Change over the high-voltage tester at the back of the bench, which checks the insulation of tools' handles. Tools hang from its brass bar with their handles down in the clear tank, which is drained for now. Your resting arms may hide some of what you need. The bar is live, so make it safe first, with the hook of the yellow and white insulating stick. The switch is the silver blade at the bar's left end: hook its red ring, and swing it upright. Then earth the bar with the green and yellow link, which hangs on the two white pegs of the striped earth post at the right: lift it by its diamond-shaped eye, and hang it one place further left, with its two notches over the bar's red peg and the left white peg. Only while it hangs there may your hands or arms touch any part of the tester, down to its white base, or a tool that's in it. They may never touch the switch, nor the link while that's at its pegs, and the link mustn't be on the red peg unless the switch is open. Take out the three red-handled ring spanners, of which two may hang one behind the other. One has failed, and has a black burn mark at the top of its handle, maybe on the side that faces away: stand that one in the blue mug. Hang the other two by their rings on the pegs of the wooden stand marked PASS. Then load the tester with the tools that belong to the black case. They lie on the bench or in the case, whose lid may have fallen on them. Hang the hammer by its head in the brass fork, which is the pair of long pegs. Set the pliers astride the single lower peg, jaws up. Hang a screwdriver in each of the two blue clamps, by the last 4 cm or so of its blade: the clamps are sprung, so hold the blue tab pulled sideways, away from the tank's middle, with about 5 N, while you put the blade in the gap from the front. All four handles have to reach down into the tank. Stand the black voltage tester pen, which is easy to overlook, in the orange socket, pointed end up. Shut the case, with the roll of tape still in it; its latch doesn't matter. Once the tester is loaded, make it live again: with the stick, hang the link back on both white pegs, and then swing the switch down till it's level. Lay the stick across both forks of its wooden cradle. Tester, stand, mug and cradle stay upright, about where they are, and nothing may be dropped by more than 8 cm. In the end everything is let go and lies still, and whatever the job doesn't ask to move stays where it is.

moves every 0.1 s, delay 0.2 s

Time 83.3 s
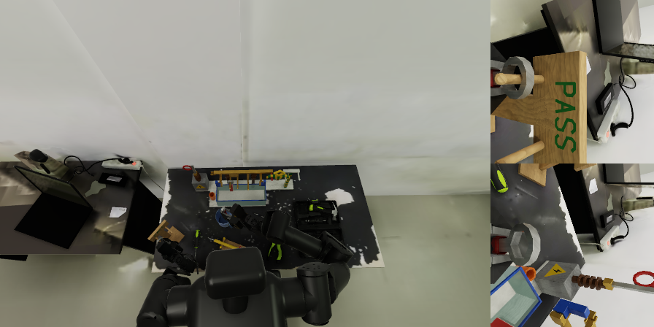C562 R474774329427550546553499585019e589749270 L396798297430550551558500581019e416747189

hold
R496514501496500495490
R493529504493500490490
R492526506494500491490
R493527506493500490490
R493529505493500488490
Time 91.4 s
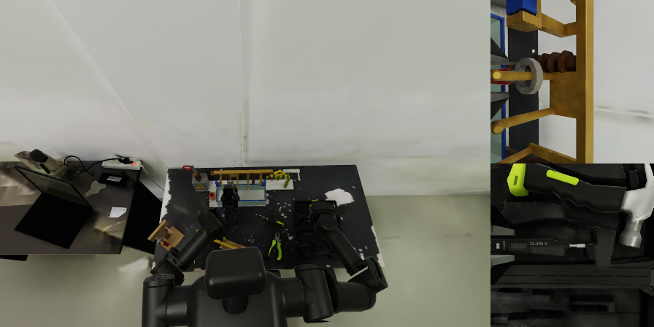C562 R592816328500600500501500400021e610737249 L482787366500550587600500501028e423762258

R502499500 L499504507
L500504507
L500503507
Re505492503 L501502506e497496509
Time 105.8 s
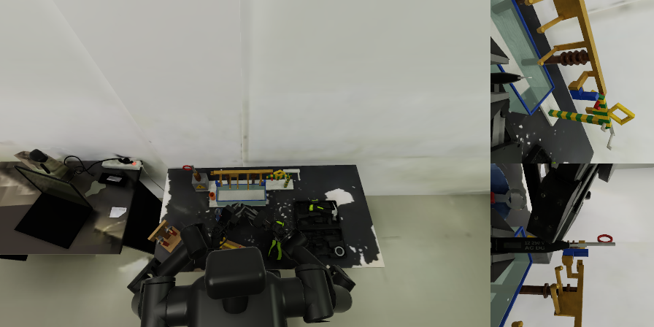C562 R497786337417500556556500583016e589755244 L497775336549548573583500444029e405759245

L505502506
L505502506
L504502504
L503501502
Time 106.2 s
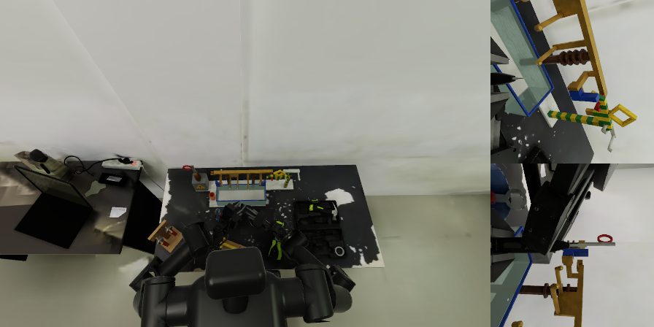C562 R497786337417500557557500583016e589755244 L498776338549548573583500444029e407759246

hold
hold
hold
hold
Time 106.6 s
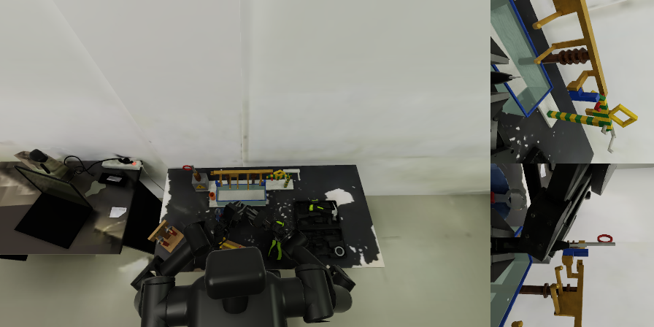C562 R497786337418500557557500582016e589755244 L499776338550547573583500444029e407759247

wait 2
L500500500500500500471
L500500500500500500471
L500500500500500500482
L500500500500500500488
L500500500500500500488
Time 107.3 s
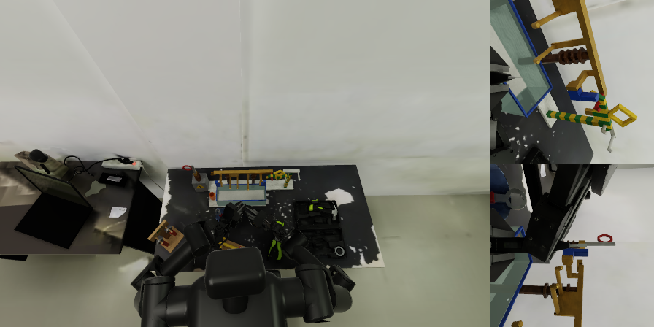C562 R497786337418500557557500582016e589755244 L499776338550547573583500444013e407759247

L500500500500500500488
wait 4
R500500500500500500514
R500500500500500500511
R500500500500500500509
hold
hold
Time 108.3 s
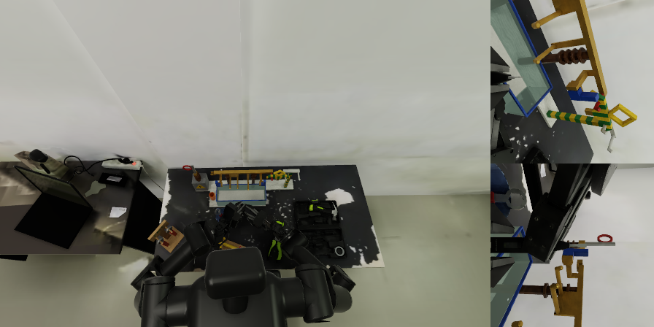C562 R497786337418500557557500582025e590755243 L499776338550547573583500444013e407759247

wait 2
R517503488
R534505477
R532512481494500489500
R520514491489500480500
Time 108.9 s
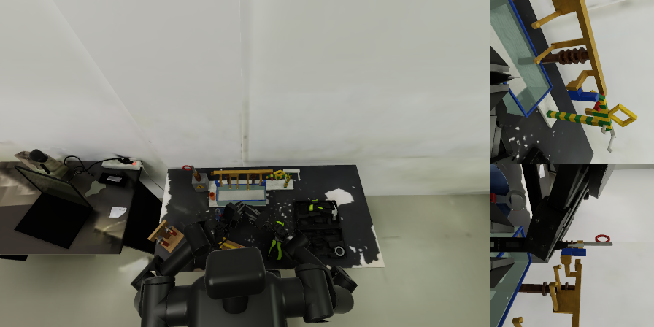C562 R503787333418500557557500582026e594752242 L499776338550547573583500444013e407759247

R512507498490499479500 L483487491500498500490
R509507499490499480500 L467475481500496500490
R508506500491499481500 L455476491501496500490
R508505502491499482500e510489513 L452484503500496500490
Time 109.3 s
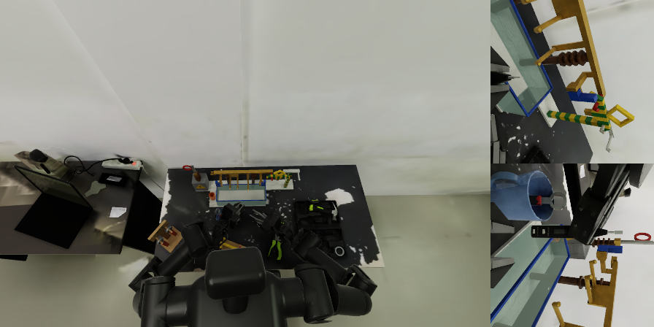C562 R510794331423534554556496583026e605742243 L493772334548547574584499446013e403757244

R508506502491499482500e504494515 L448491518500495501490
R507504503491498483500 L449495526501495501490
R507504503492498483500 L451502534501495501490
R506505502492498483500 L455506536500495501490
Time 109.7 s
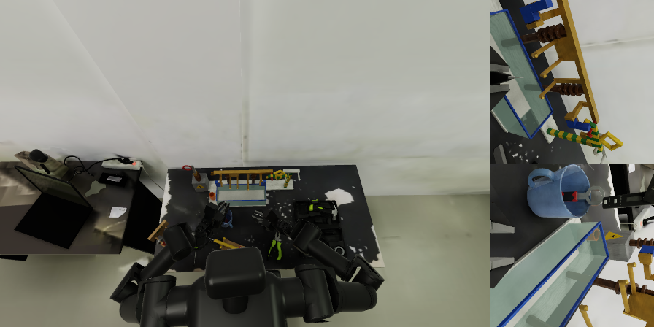C562 R514798332435561546554493584026e608739250 L474767339544547576587499450013e393752240

R505505502491498483500 L461511541500495500490e500499509
R505504503490498483500 L466513545500496500490e506503514
R505505503490497483500 L476521538500496500490
R505506503489497482500 L483525532501497500490
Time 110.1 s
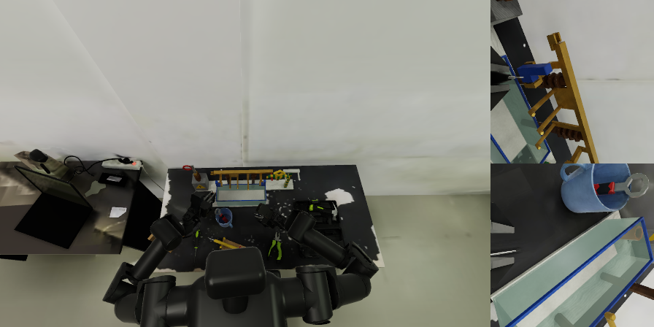C562 R519802332454582535550491586026e604740262 L459772354540548578589499454013e390749242

R507508504488497481500 L495532517
R506507504488497480500 L500532510
R506506504490497484500 L503526505
R505503506493497488500 L502519504
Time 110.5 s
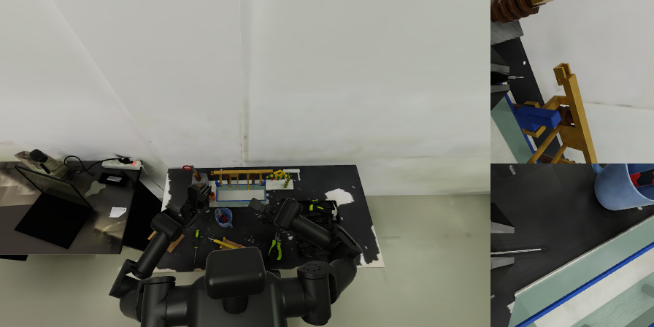C562 R523806331478596518544494589026e594739279 L454782364538547580590500457013e393751245

R509504506494498488500 L501509502
R508505505494498488500 L501503500
R509506505492498486500
R510507504490498484500
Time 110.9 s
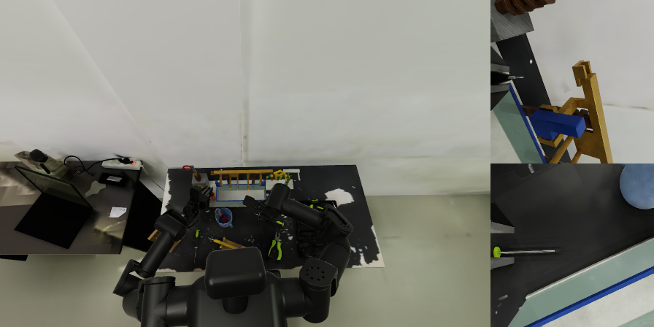C562 R524808332494600507540496591026e586730296 L455787364538547580590500457013e395752246

R509505506493498487500
R508503505495499490500
R505502501497500495500
R502501501
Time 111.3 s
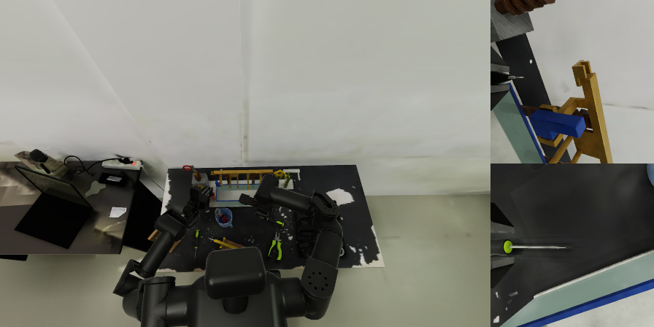C562 R527810333512599495538500593026e577721306 L455787364538547580590500457013e395753246

hold
R501502499
R501501499
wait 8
R500505500500500500490 L500508500
R500509500500500500490 L500517500
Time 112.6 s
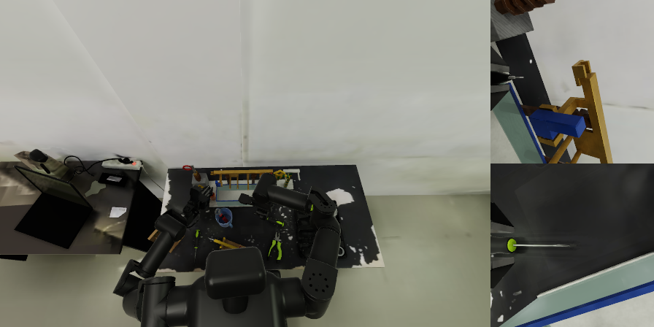C562 R528810333513599495538500593025e575720308 L455787365538547580590500457013e396753245

R500511500500500500493 L500527499
R498510500e494491506 L500529499
R499506500e495487508 L499524497
R503506504 L499522496
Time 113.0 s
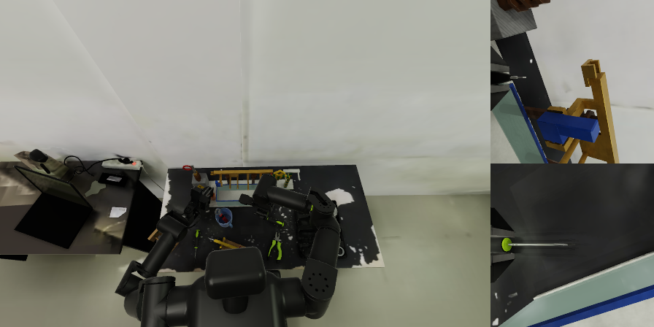C562 R527814332511599494539501592017e574720308 L455793366539545580590500457013e397754245

R501509503 L500520498
R499511500 L500521497
R499508499e493493505 L500515498
R499508499e493491506 L499511497
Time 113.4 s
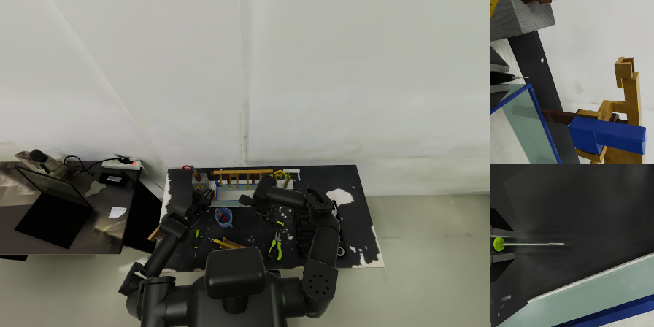C562 R527818333512599495538501592017e573717310 L455800365539545580590500457013e399755245

R502506504 L499510497
R501507502 L499509497
R500507501 L499509496
R499508499 L500509496
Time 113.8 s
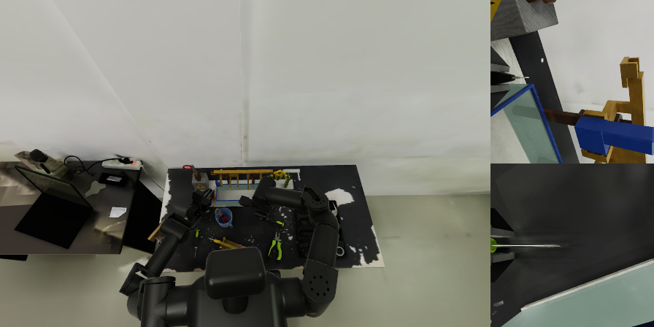C562 R528820334512599495538500592017e571716310 L455800366539545581590500457013e399755245

R499508499e493496504 L500509497
R499505499e494495504 L499509497
R502500503 L499509496
R500499502 L499509496
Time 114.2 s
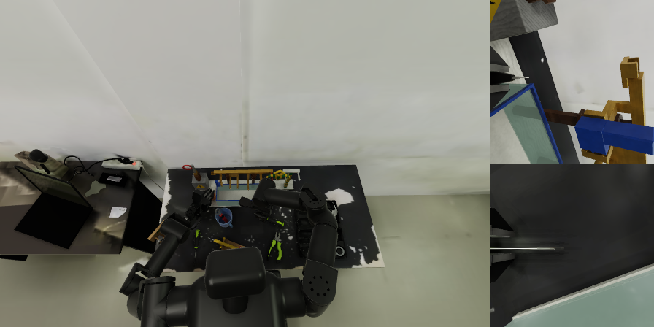C562 R528823333512599494538501592017e570716311 L455800366539545581590500457013e399755245

L500509496
L500509496
L499509496
L499509496
L500509496
L500509496
L499509497
L499509496
L499509496
L499509497
R500500501500500500484 L500506497497500501514
R500500500500500500484 L500503496497500501514
R500500500500500500492 L496497490499500501511
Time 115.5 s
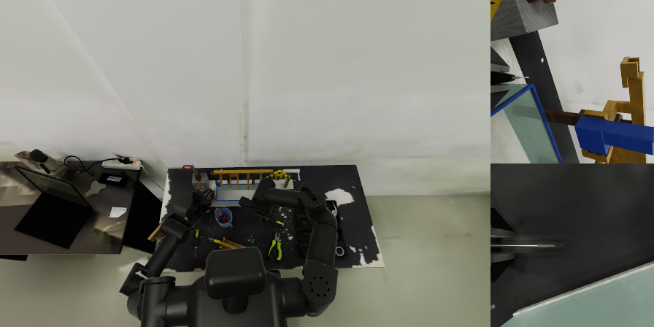C562 R528823334512599495538500593009e570715311 L455801365538546580590500457014e399755244

L492490486
L487484478
Re496494503 L486478472
Re496493504 L496465480502497499500
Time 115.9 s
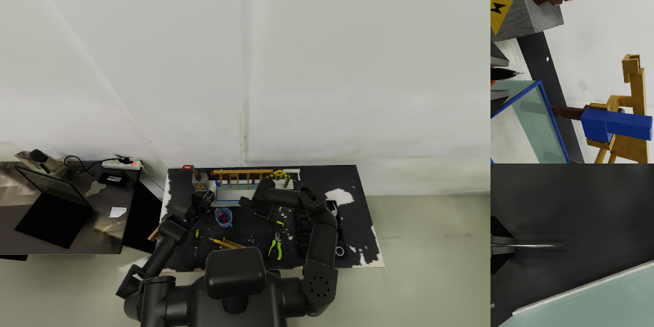C562 R528823334512599495538500593003e569715311 L453797359539547579590500457025e396753241

L508456489504495498500
L517448496506495497500
L518448499506495498500
L518453500506495498500
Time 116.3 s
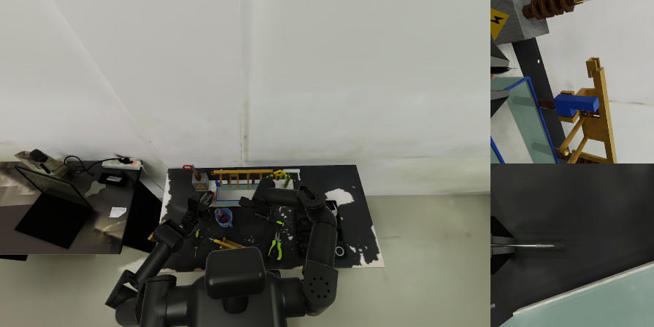C562 R528823333513599495538500593003e569713312 L455781354534543584593500462025e392751236

L516456501506496497500e515511503
L512468501504497498500e514510503
L507475502503497499500
L503486501
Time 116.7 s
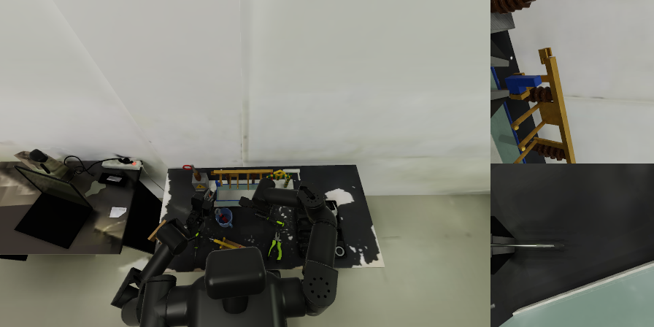C562 R528823333512599495538500593003e569713312 L462764353530536588595500468025e396754236

L500494501
L498499501
hold
hold
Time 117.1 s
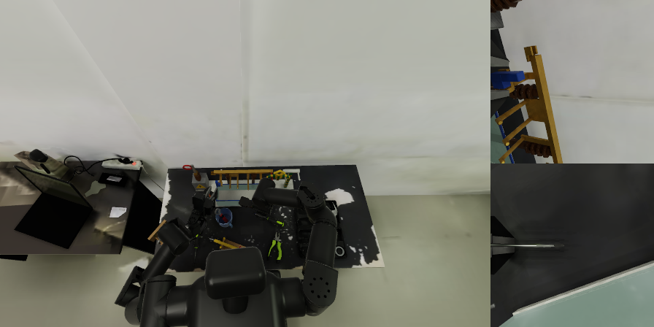C562 R528823333512599495538500593003e569713312 L462762354529535589595500469025e399756239

hold
L502503509
L504506516
L506506516
L506505513
L505503510
L505503508
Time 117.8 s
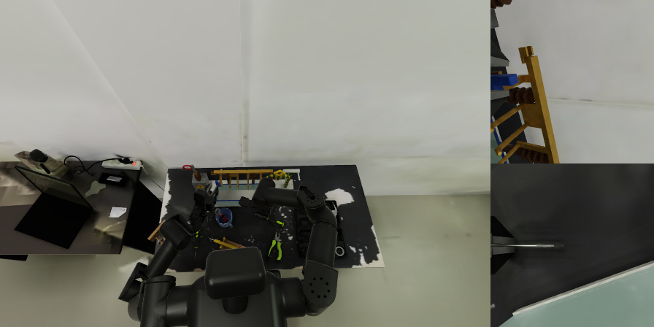C562 R528823333512599495538500593003e569713312 L463764360529535589595500469025e400756242

L504503507
L504503507
L504503507
L504502507
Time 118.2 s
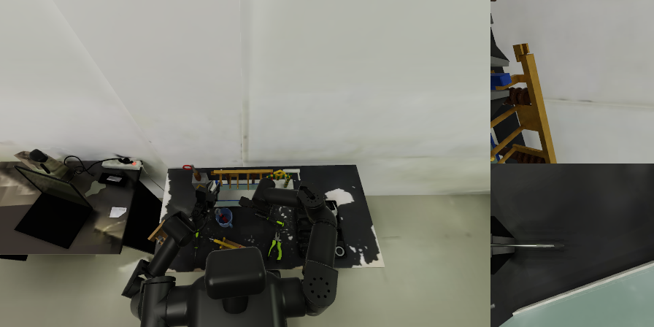C562 R528823333512599495538500593003e569713312 L464765363529535589595500469025e402757244

L503502504
L502501501
hold
hold
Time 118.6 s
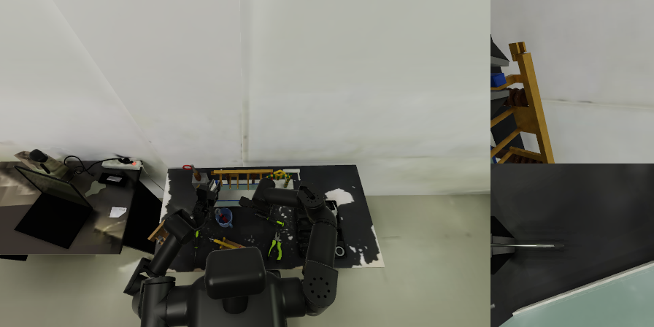C562 R528823333512599495538500593003e569713312 L465765364529535589595500469025e403757246

hold
hold
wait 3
L500500500500501500475
L500500500500501500475
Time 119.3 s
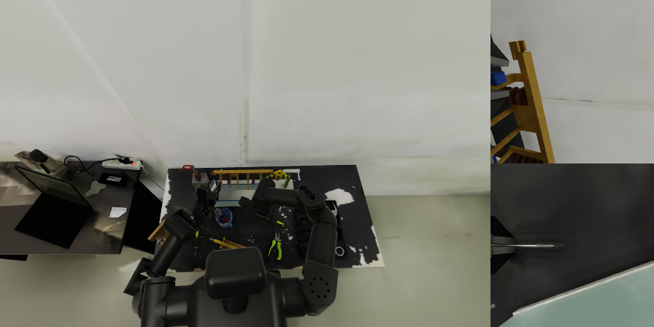C562 R528823333512599495538500593003e569713312 L465766364529535589595500469025e403757246

L500500500500500500486
L500500500500500500486
L500500500500500500486
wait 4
R500484500 L498500500
R500468500 L495500500
R498461503 L493500500
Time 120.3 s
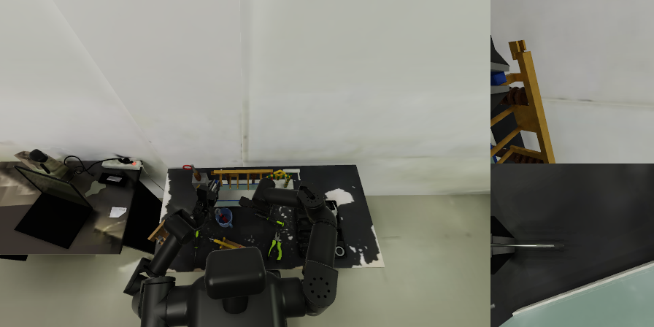C562 R528821333513599495538500592003e570712312 L465766364530534589595500468015e403757246

R495461504502501501498 L491500500
R491468504508504503498 L491500500
R488475505513506505498 L491500500
R485478503514507508498e524492492 L493500500
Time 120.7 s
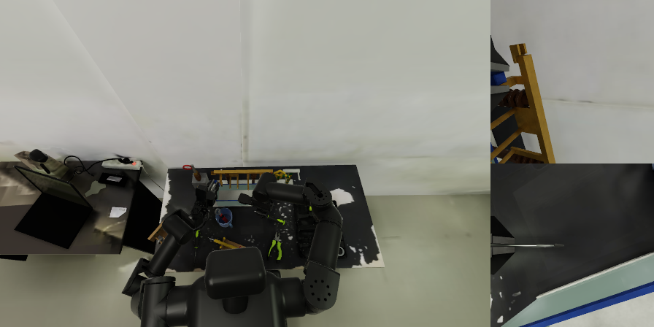C562 R526806334511599500540495591003e575706312 L464766364530534589595500468015e402757245

R483477502515508509498e525493490 L495500500
R483473505518508510498 L496500500
R479473503519509511498 L497500500
R476473502518509513498 L497500500
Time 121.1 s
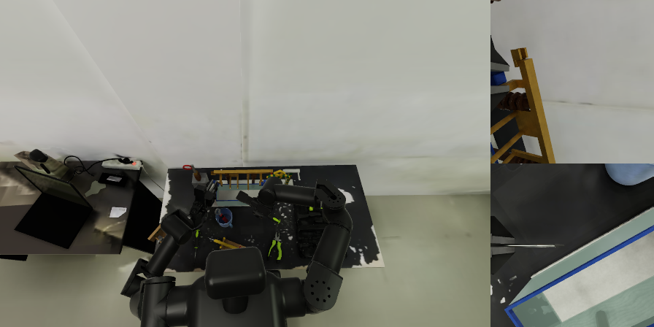C562 R519796337501597523552480583003e584705309 L463766364530534589595500468015e401756245

R475475501517508514498 L497500500
R475475503518508514498 L497500500
R473476501517508515498 L497500500
R472477501516507516498 L497500500
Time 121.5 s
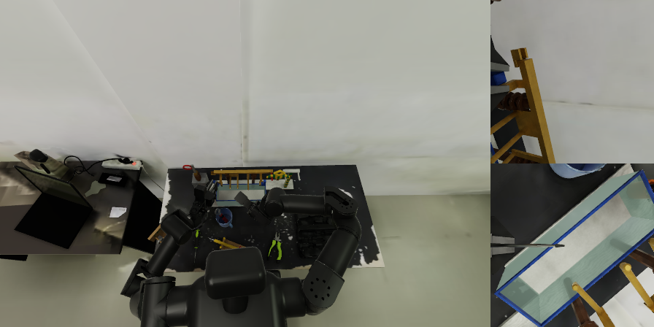C562 R508784340486584553569470566003e592709303 L463766364530534589595500468015e401756245

R473478502516506516498 L497500500
R473479502516506516498 L497500500
R472480501516506517498e496530489 L497500500
R470481501515504518498e493532489 L497500500
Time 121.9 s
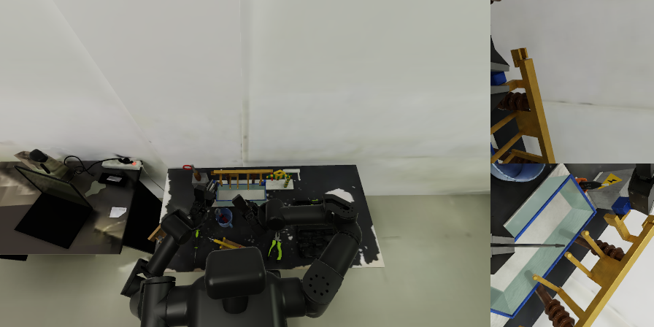C562 R497774343475562574582473550003e592717299 L463766364530534589595500468015e401756245

R471482501514504518498 L497500500
R470484503514503518498 L497500500
R469488503514502519498 L497500500
R470494505513501518498 L497500500
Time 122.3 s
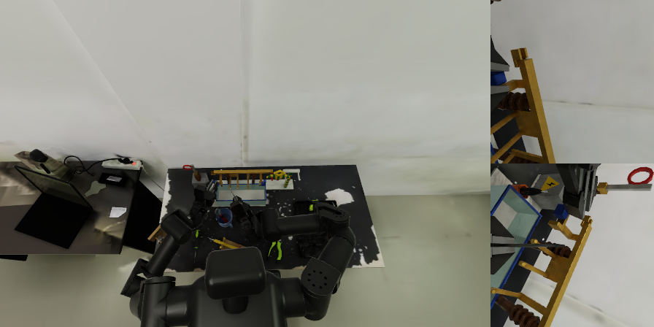C562 R484764345466535587590486541003e587729296 L463766364530534589595500468015e401756245

R470497508512501516498e476534487 L497500500
R476500518508501511498e477526491 L497500500
R482502526503501507498 L497500500
R490507530502501503498 L497500500
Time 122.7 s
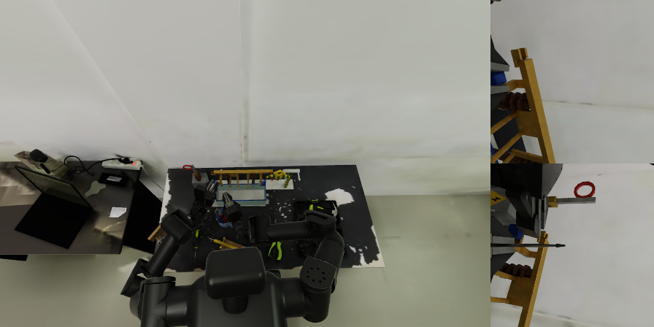C562 R474763348461516591592498540003e580737294 L463766364530534589595500468015e401756245

R492514526 L497500500
R497530515 L497500500
R499540505 L497500500
R501544499e489521481 L497500500
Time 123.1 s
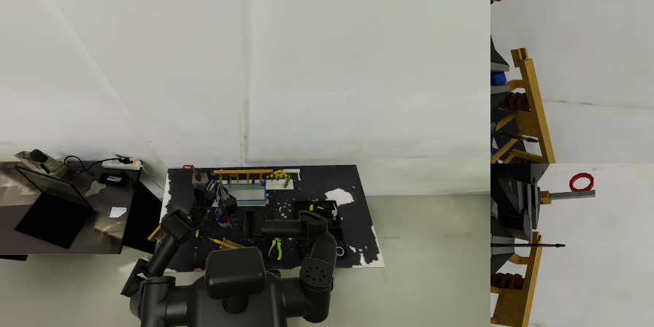C562 R470768358461512591592500539003e573742292 L463766364530534589595500468015e401756245

R500539498e489520481 L497500500
R501528500 L497500500
R501520500 L497500500
R500509500 L497500500
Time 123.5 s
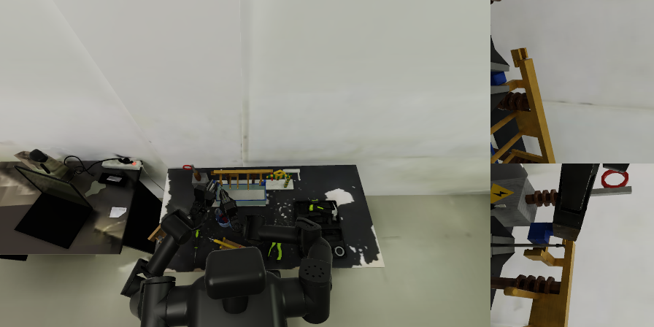C562 R470783358461513591592499539003e569748288 L463766364530534589595500468015e401756245

R500503500 L497500500
L497500500
L497500500
L497500500
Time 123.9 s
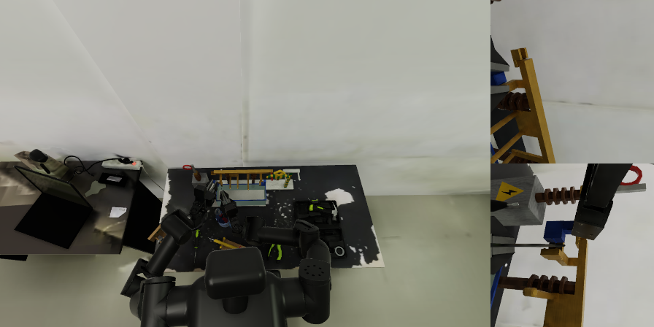C562 R470786358462513591592500539003e567749287 L463766364530534589595500468015e401756245

L497500500
L497500500
L497500500
L497500500
L497500500
L497500500
L497500500
L497500500
R495500505 L497500500
R490500509 L497500500
R491499508 L497500500
R497499509 L497500500
R500500509 L497500500
R500499510 L497500500
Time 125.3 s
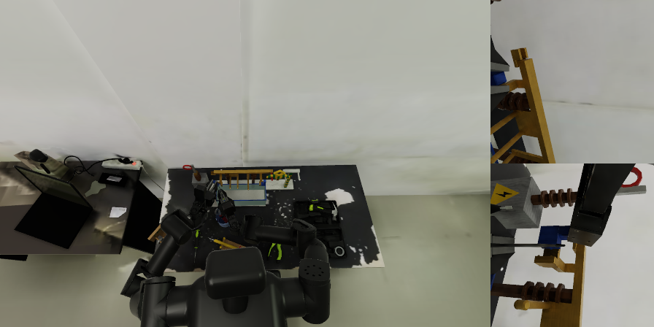C562 R467786361461513591592500539003e565750287 L463766364530534589595500468015e401756245

R500499509 L497500500
R501499508 L497500500
R501499508 L497500500
R501499508 L497500500
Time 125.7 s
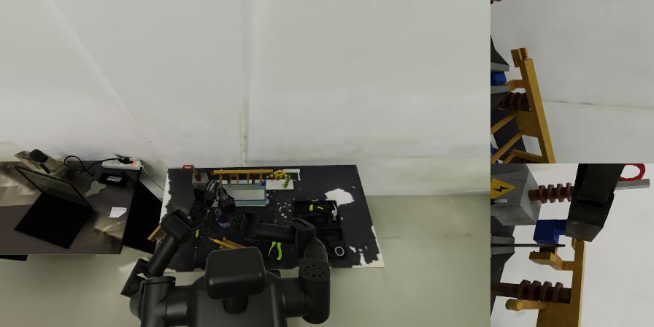C562 R468786364461513591592499539003e564749288 L463766364530534589595500468015e401756245

R501499505 L497500500
R500499502 L497500500
L497500500
L497500500
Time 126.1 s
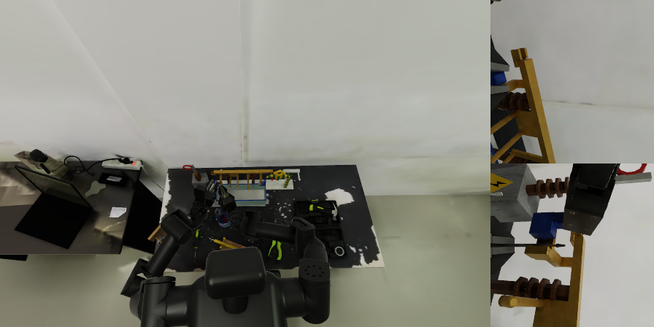C562 R468786366461513591592499539003e564749288 L463766364530534589595500468015e401756245

L497500500
L497500500
L497500500
L497500500
L497500500
L497500500
L497500500
L497500500
L497500500
L499500500500500500514
L502500500500500500511
L504500500500499500509
L505500500
L502496496
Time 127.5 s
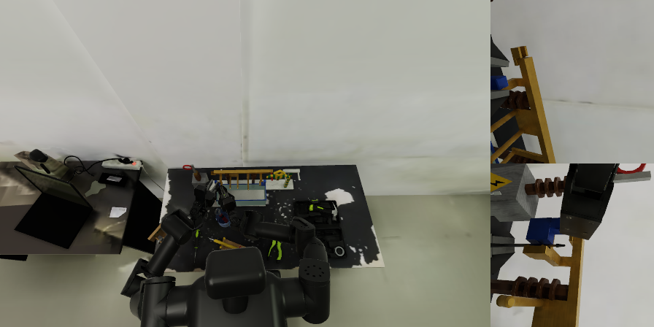C562 R468786366462513591592500539003e563749289 L463766364530534589595499468024e401757245

L498492492
L494489488
L492489486
L493490488
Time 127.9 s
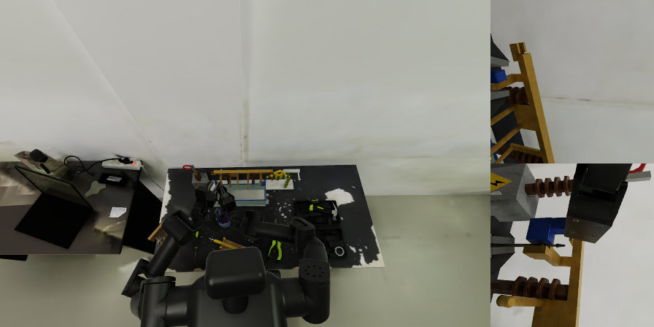C562 R468786366462513591592500539003e563749289 L464763361530534589595499468025e401756244

L494492491
L496496495
L497499498
L498501500
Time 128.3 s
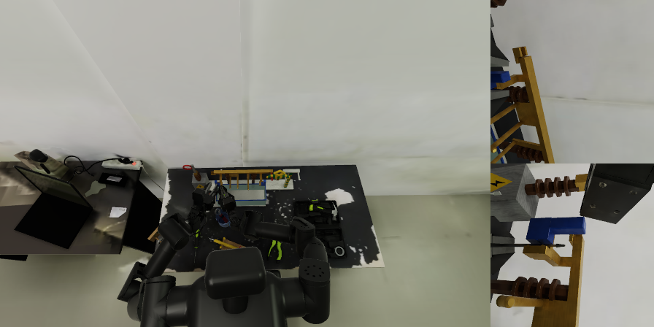C562 R468786366462513591592500539003e563749289 L463760358530534589595499468025e399756241

L498500500
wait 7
R500500500500500500524 L494510496500504511491
R500500500500500500524 L488519493500508521491
R510497479500500500518 L488522491500510524494
